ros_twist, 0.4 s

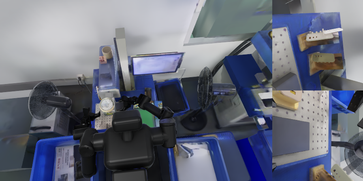R 402 97 36, -2 84 -54, 100 2 0, 89. L 361 319 104, 79 -24 -57, -28 -96 2, 107. Camera -145 -48 1384, 46 -3 -89, -10 -100 -2

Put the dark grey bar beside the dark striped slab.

right_twist: {linear: {x: 0.000, y: 0.000, z: -0.001}, angular: {x: 0.00, y: 0.01, z: 0.00}}
right_gripper: {position: 0.049}
left_twist: {linear: {x: 0.000, y: 0.000, z: 0.000}, angular: {x: 0.00, y: 0.00, z: 0.00}}
left_gripper: {position: 0.107}
